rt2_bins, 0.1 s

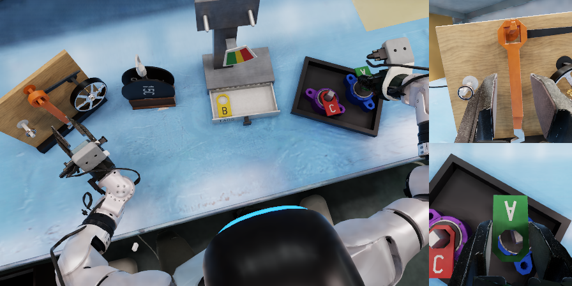R 331 -388 91, 61 1 -79, -1 -100 -1, 33. L 350 297 141, 82 48 31, 53 -84 -10, 28. Camera 80 40 720, 27 -6 -96, -23 -97 0

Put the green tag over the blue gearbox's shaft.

0 129 126 126 128 128 128 255 128 128 128 128 128 128 166
